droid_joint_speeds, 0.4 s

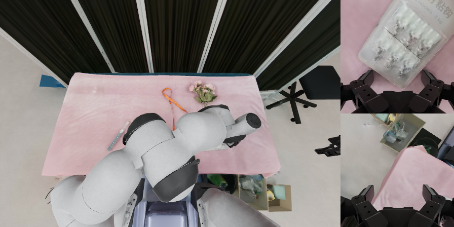R joints -29 -9 -26 -131 -5 123 49, 281 -654 275, 0 0 -100, -56 83 0, 85. L joints -47 48 -13 -94 16 140 111, 359 -333 6, 2 0 -100, 70 72 1, 85. Camera 144 4 849, 39 1 -92, 6 -100 1

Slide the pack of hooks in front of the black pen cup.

[0.00, 0.00, 0.00, 0.00, 0.00, 0.00, 0.00, 0.00, 0.02, -0.21, -0.02, -0.41, 0.06, 0.19, 0.00, 0.00]
